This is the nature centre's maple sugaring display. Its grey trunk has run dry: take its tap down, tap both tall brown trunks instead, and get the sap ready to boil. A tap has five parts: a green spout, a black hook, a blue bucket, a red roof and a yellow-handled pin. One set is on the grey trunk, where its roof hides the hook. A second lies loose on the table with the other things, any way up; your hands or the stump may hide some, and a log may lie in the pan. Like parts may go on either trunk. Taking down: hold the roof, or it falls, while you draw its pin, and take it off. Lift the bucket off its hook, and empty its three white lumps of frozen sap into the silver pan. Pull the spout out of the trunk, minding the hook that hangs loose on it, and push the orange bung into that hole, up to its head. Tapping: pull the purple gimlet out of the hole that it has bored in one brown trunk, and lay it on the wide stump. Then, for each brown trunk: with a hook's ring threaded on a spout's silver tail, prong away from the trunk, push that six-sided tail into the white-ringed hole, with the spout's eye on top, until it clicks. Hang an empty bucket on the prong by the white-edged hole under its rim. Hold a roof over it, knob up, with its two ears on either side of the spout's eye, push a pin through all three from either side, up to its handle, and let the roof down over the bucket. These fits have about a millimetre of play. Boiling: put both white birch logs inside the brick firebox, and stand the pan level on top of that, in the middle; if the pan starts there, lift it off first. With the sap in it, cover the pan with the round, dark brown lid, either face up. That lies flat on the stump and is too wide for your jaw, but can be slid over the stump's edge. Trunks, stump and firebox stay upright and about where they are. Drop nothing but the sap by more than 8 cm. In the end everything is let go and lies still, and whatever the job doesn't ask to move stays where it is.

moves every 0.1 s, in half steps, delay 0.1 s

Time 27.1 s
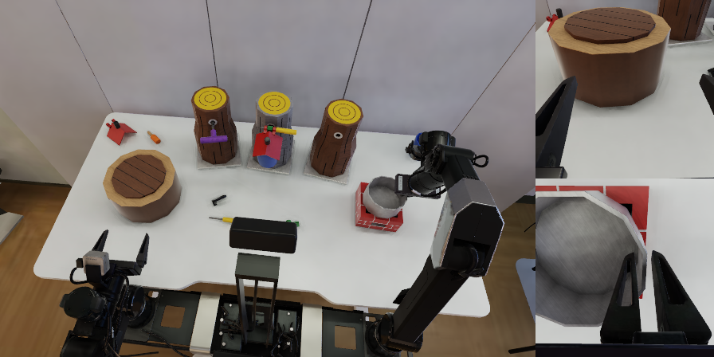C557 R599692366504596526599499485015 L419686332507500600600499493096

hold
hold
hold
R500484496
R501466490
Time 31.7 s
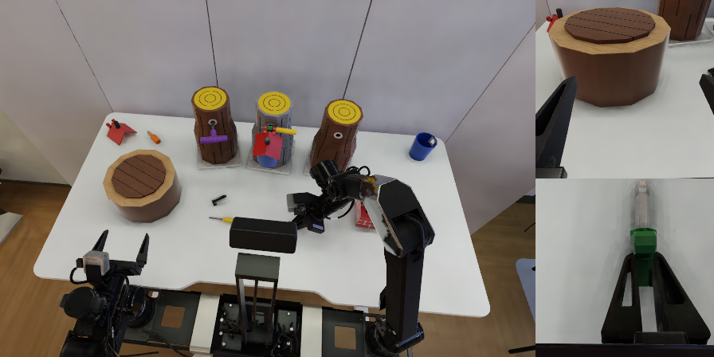C557 R523714352441580489490506599013 L419686332507500600600499493096

R497442510506500503490
R497452508
R499472508
R498484506
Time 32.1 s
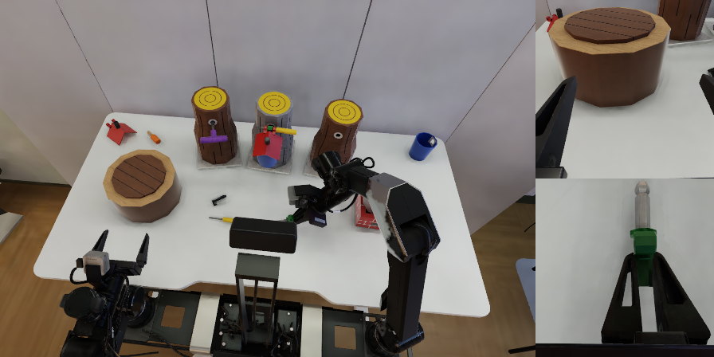C557 R523706352441580490490505599013 L419686332507500600600499493096

R498490504
R498490504
R498490504
R498490504
R498492504
R498496502
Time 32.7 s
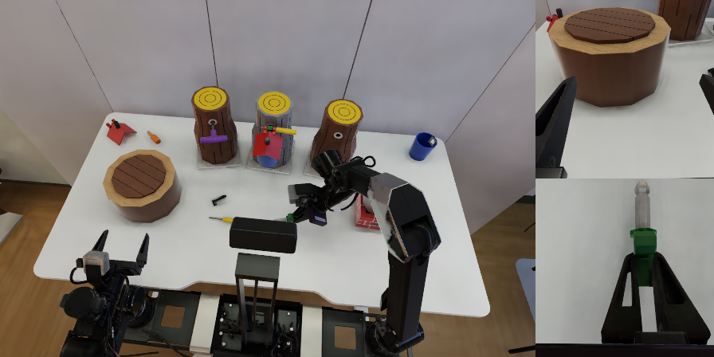C557 R523704353440580491490504599013 L419686332507500600600499493096

hold
hold
hold
L507492515485506509482
L512484529467510519482
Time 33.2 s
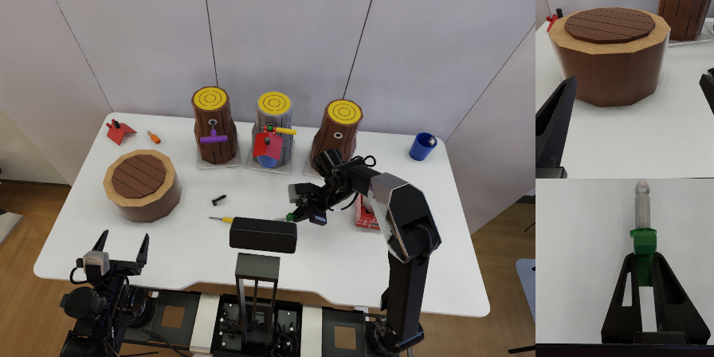C557 R523704353440580491490503599013 L420686332507502600600500493092

L531482556450518532465
L540486571443522539473
L523500554456508526486
L561510559459522536476
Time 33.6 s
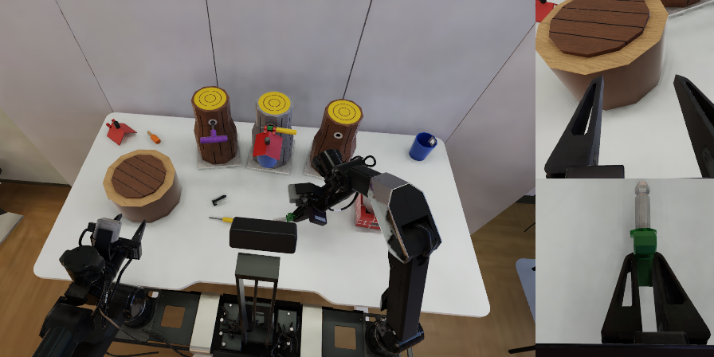C557 R523704353440580491490503599013 L423682341511530595597516484055

L588516571456534550477
L605534582453534560482
L611550581457530564492
L622570564463534565500
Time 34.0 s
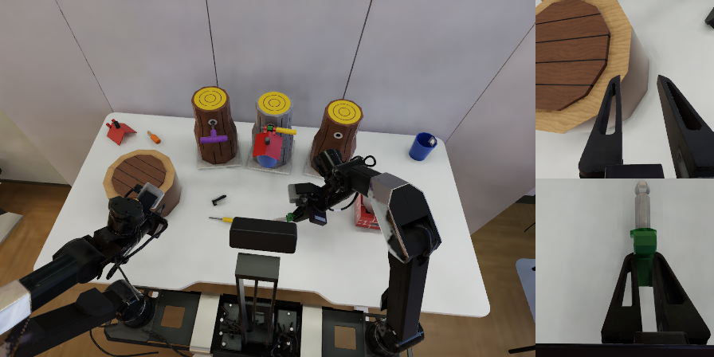C557 R523704353440580491490503599013 L437684354513556582583539460028

L625580552469534563500
L613584533475530556500
L602582524480528550500
L573564512485522537500
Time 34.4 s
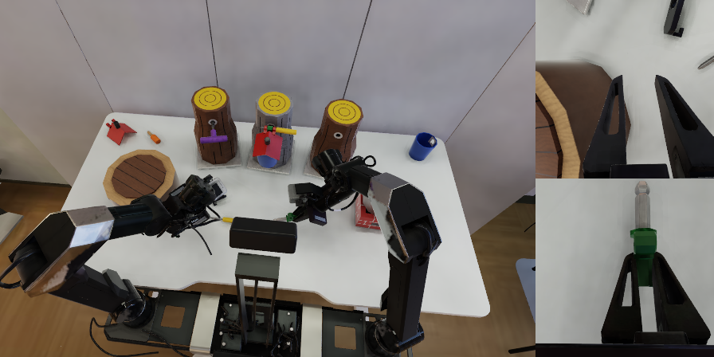C557 R523704353440580491490503599013 L459697363503573569553557437026

L551548508490514525500
L524524504495506514500
L512508501498502506500
hold
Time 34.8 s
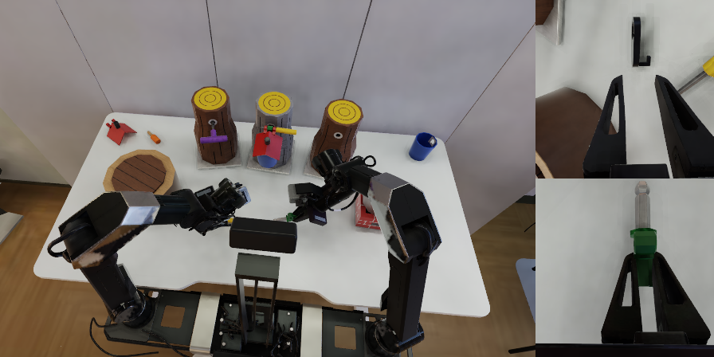C557 R523704353440580491490503599013 L467704365497577564539560430026

hold
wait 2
L499510508498502496500
L497522516495504492500
L494530527495502490500
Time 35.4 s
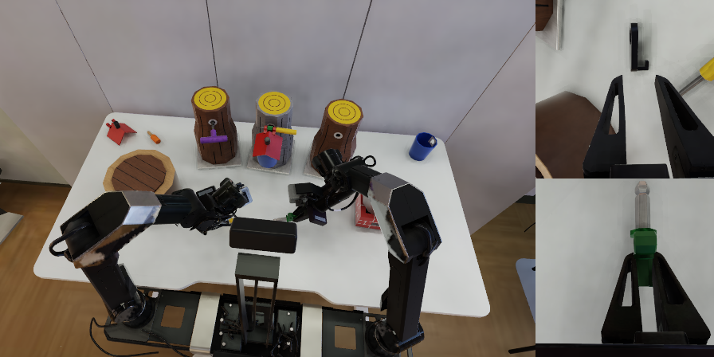C557 R523704353440580491490503599013 L469704365498577564538560429026

L492536529495502490500
L494534525496500494500
L492530519
L495526516
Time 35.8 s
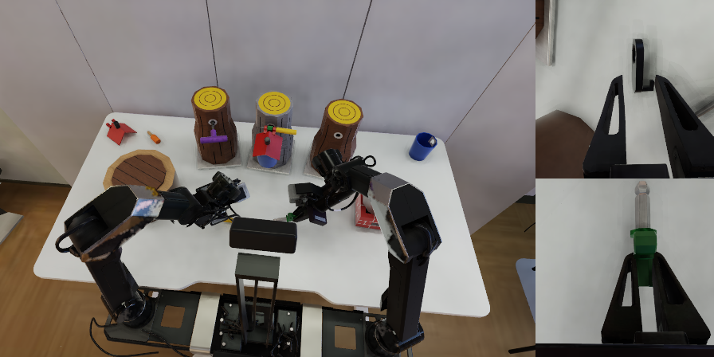C557 R523704353440580491490503599013 L469710370505578562540555427026

L495524514
L495516508498500500475
L494510502498500500475
L496504502500500500488
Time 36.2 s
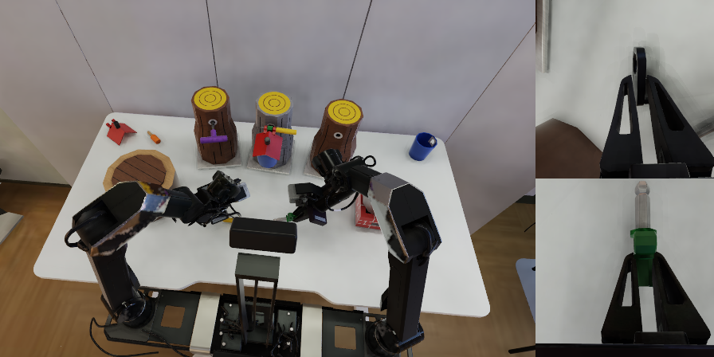C557 R523704353440580491490503599013 L469713373505579562540555427009

L496504500
L496504500
L496504500
L496488500
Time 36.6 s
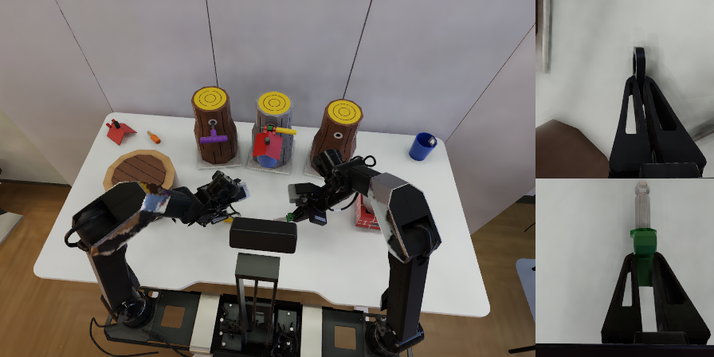C557 R523704353440580491490503599013 L469713373506578562540555427005

L496474500
L498456500
L502442504
L506444505504500496496
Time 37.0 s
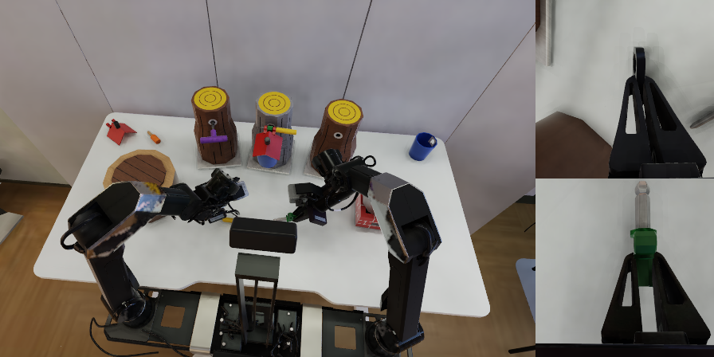C557 R523704353440580491490503599013 L467709372504580560539554425005

L504454504504500496496
L502474502
L502486502
L502492502
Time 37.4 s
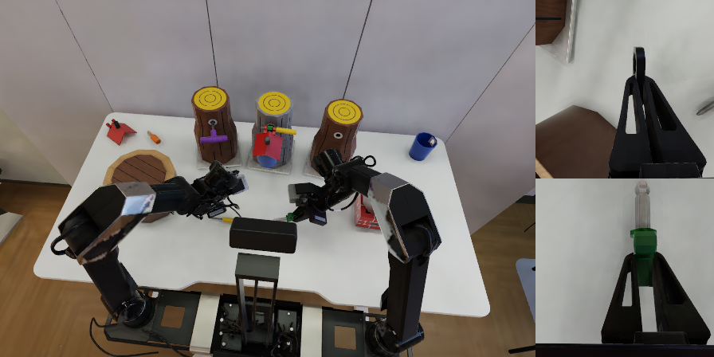C557 R523704353440580491490503599013 L468703372505579561539555426005

L502494502
L502494504
L502496502
L502496502
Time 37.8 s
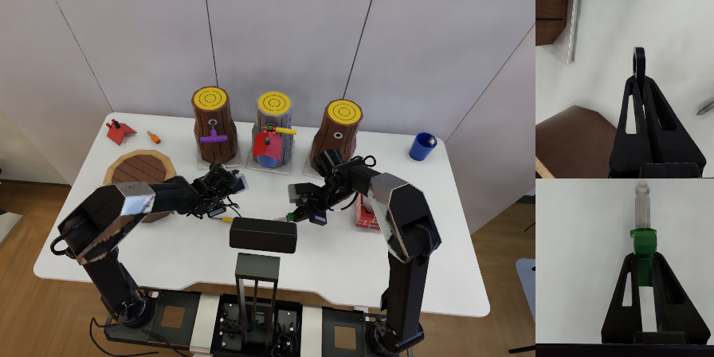C557 R523704353440580491490503599013 L468703372505579561540555426005

hold
hold
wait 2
R488486503502508502490 L498482500505498490496
R474474506506514503490 L498466498508496481496
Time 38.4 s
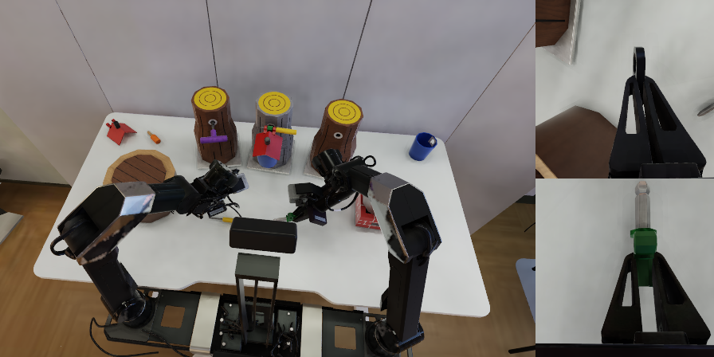C557 R523704353440580492492504600013 L468702373506579562540555426005

R452444508513522511490 L494428500517496462496
R439426511515532515490 L492404501520496450496
R425408514522536518490 L488374503527492440496
R417398515524538522490 L488360503531492433496
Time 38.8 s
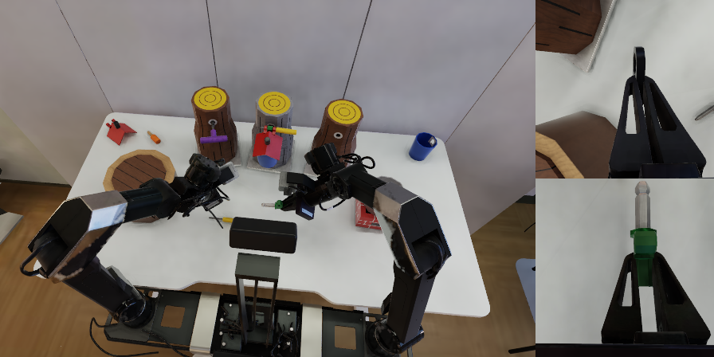C557 R513691357434574512513495599013 L468688373524568569556548433005

R413394513524540522490 L486360499531494433496
R413394515522540522490 L484366499529494435496
R417402515522534520490 L496396494524494450496
R423414512518532519490 L505424488519496464496
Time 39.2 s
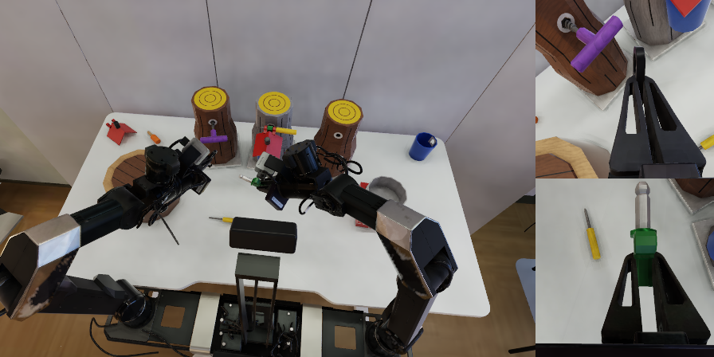C557 R497671362434561544545485588013 L467661373545537581577529444005

R443442509511522513490 L521472482509498483496
R456466506509514507490 L530504479
R478488506504508502490 L525512484
R488500499 L513508493
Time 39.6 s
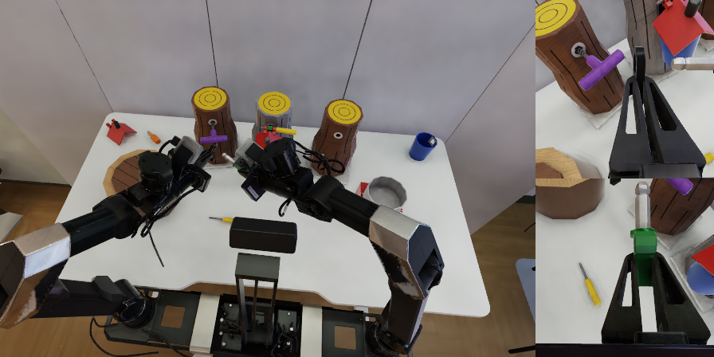C557 R488659364437551559559483578013 L470654371547526584582524447005

R498506500 L506506500
R498506502 L504506500
R498506502 L504506500
R498506502 L502504500
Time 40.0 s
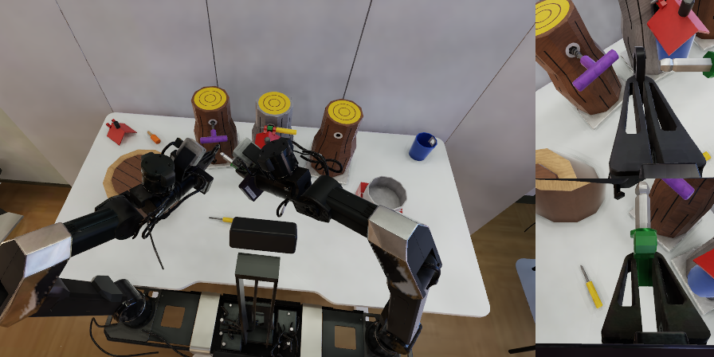C557 R487659363437550559559482578013 L471655370547526584581524447005

R498506502
hold
hold
hold
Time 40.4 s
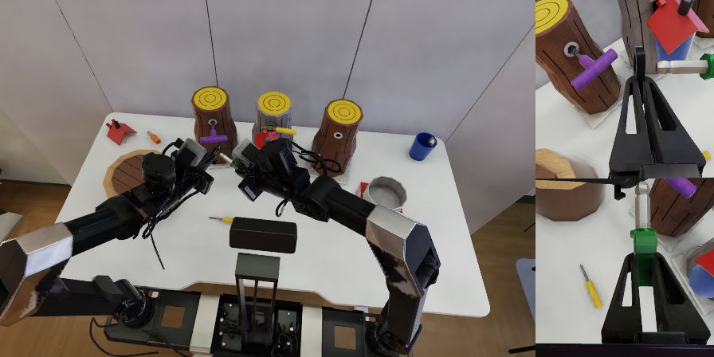C557 R487660364437551559559482578013 L471655370548527584581524446005

hold
L504502496500502498496
L507504489498502496496
L507506489
L507504493
L510504495
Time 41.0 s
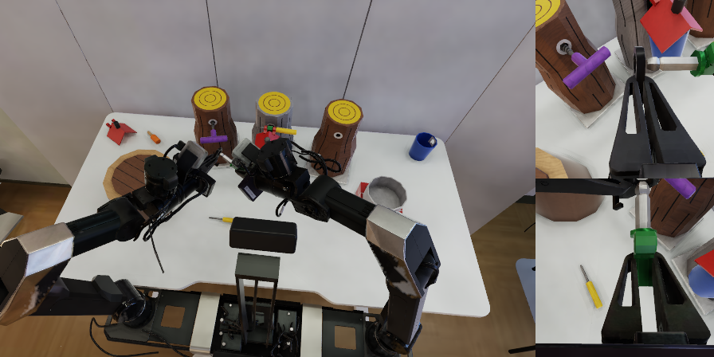C557 R487660364437551559559482578013 L472657369549527583581522446005

L510502495
L509504493
L509504493
L513504491
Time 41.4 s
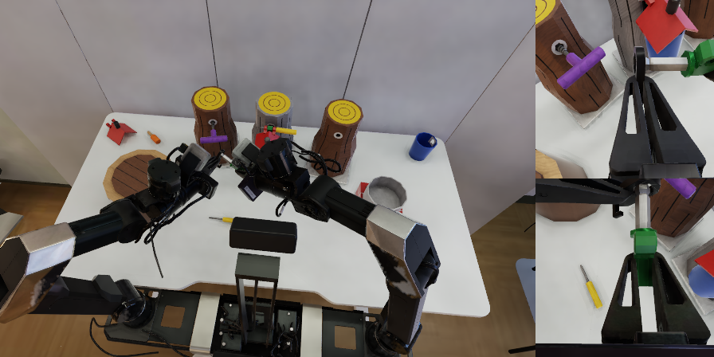C557 R487660364437551559559482578013 L474657368549527583581522446005

L513504491
L511504493
L511504493
L511504493
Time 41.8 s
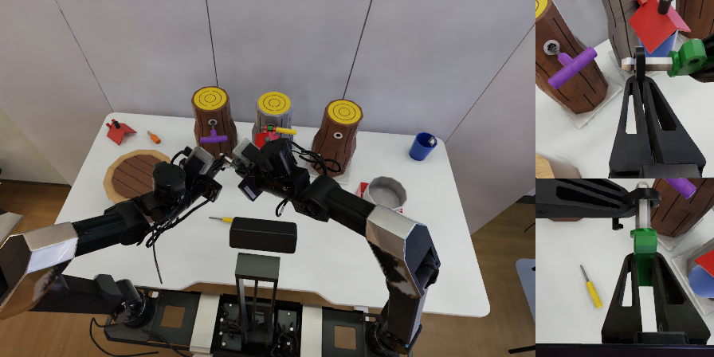C557 R487660364437551559559482578013 L476657366549527583581522446005

L511504493
L508502495
hold
hold
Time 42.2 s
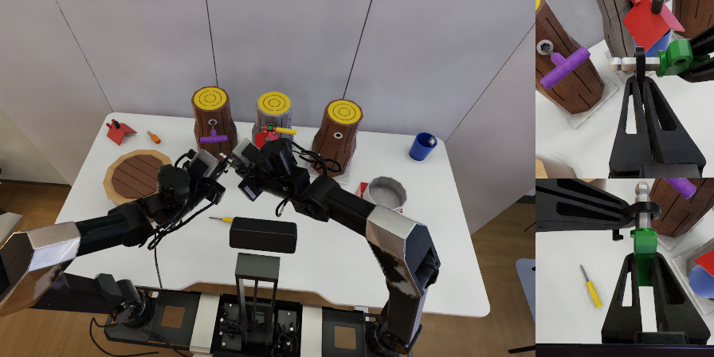C557 R487660364437551559559482578013 L478658365549527583581522445005

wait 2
L500498500500498500515
L500500500500500500515
L500500500500500500511
hold
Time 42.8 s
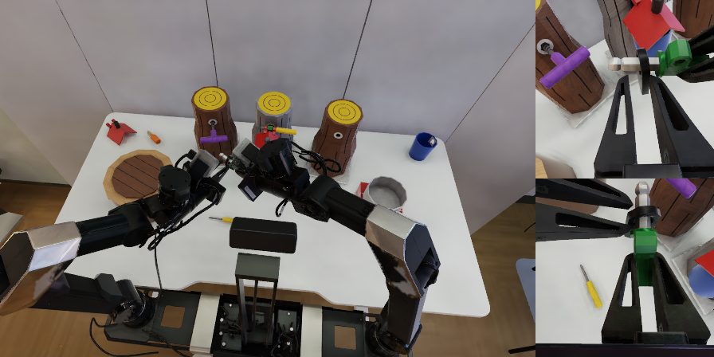C557 R487660364437551559559482579013 L478658365548527583581522446017

hold
hold
hold
L491496489
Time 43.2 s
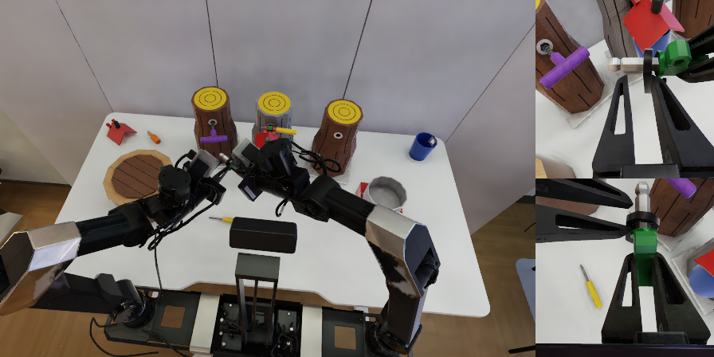C557 R487660364437551559559482579013 L478658365548527583581522446019

L484492477
L483488469
L481484465
L476480454
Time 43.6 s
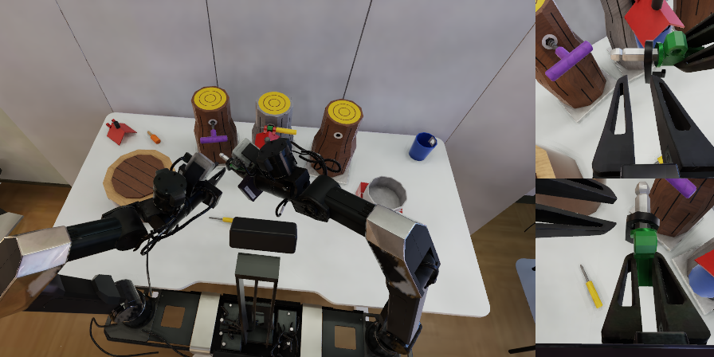C557 R487660364437551559559482579013 L476657362547527584582522447019

L469474444
L472472448
L476474458503504494500
L488484475
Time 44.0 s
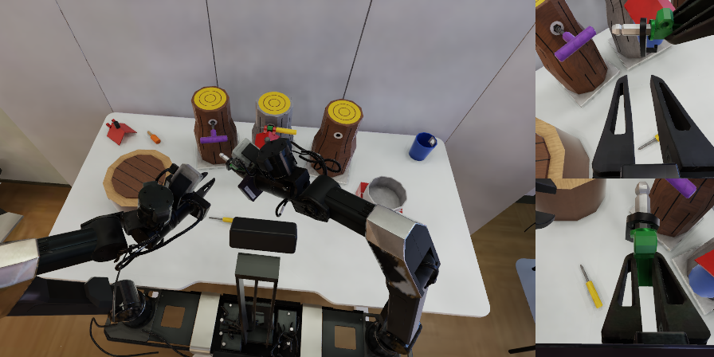C557 R487660364437551559559482579013 L471655354547529584582523447019

L495492488
hold
hold
hold
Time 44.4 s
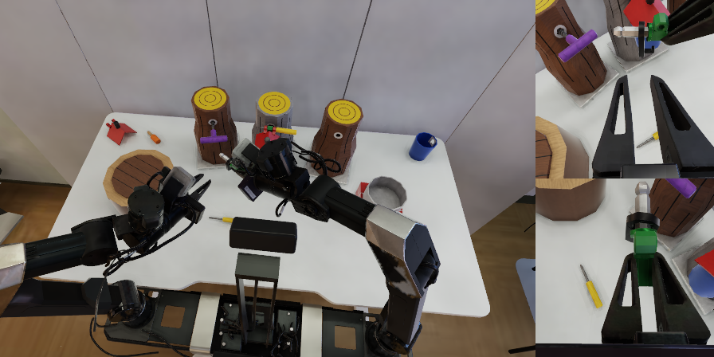C557 R487660364437551559559482579013 L469653351549526583581521446019

hold
R522504504496514500490
R545506508494526502490
R579514512488542503490
R606522515484558503490
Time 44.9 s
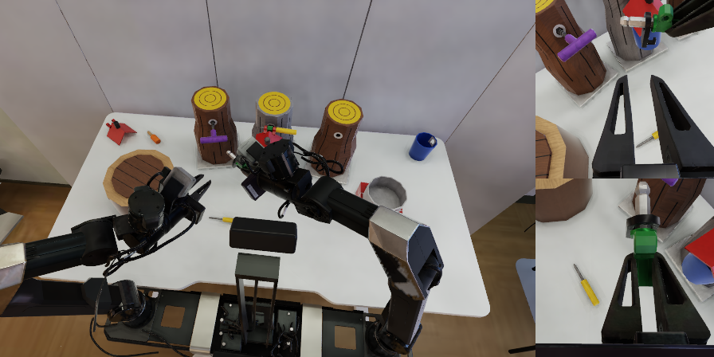C557 R492660365445552565570486570013 L469653351549526583581521446019

R622528518482568501490
R628530518480570502490
R628530520480572502490
R628526522480572504490
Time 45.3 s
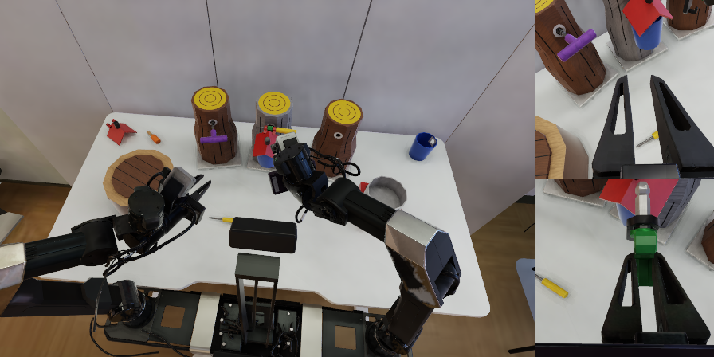C557 R516665370479560577596495529013 L469653351549526583581521446019

R622524522480570504490
R618520524482568503490
R591520533486548501490
R563514539490532501490
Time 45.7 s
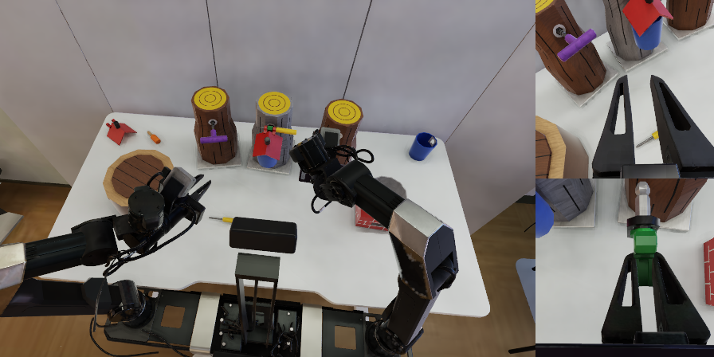C557 R541669374513569571598499482013 L469653351549526583581521446019

R536506543496516500490
R518502545
R506502528
R503502512
